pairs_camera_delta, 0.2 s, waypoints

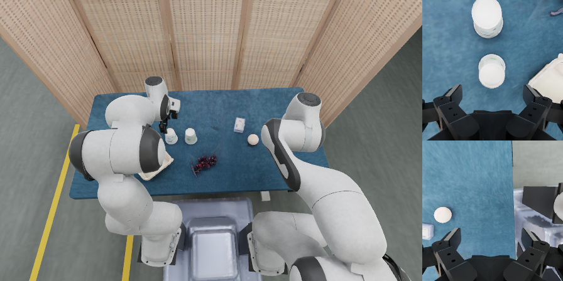R 288 34 941, -1 49 87, -4 87 -49, 85. L -234 -81 1163, -2 49 87, -7 87 -49, 85. Camera 1138, 2 -48 -88

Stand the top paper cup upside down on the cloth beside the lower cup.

L: position x=+0 y=-3 z=+0 rotation rx=+0.1 ry=-0.1 rz=-0.1 grip=+1
